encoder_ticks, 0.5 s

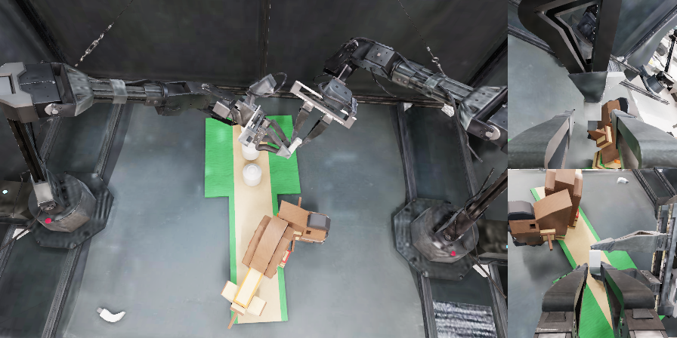R joints -45 9 7 54 89 -130, 136 -92 216, -68 47 -56, 37 88 28, 11. L joints 31 17 14 -93 49 78, 123 -72 195, -38 -88 -29, -79 14 60, 33. Camera -260 -17 867, 44 2 -90, 8 -100 1
1537,2147,2129,2660,3065,569,11,2400,2247,2206,994,2605,2936,33

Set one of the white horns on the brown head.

1540,2154,2128,2659,3095,577,0,2464,2179,2260,1058,2660,2913,34
